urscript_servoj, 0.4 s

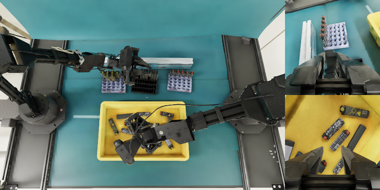R joints 15 24 -2 -11 49 -17, -100 48 87, 8 35 -93, 78 56 28, 31. L joints 30 13 35 -123 36 155, 158 -10 124, -4 -93 -37, -97 12 -20, 20. Camera -158 24 806, 29 -1 -96, 0 -100 1
servoj([0.2628, 0.4249, -0.0287, -0.1999, 0.8526, -0.2892]) # right
rq_move(142) # right
servoj([0.5243, 0.2213, 0.6072, -2.1514, 0.6322, 2.7077]) # left
rq_move(182) # left

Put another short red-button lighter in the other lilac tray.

servoj([0.2622, 0.4366, -0.0095, -0.1943, 0.8407, -0.7352]) # right
rq_move(138) # right
servoj([0.5314, 0.2721, 0.6132, -2.2011, 0.6609, 2.7680]) # left
rq_move(240) # left
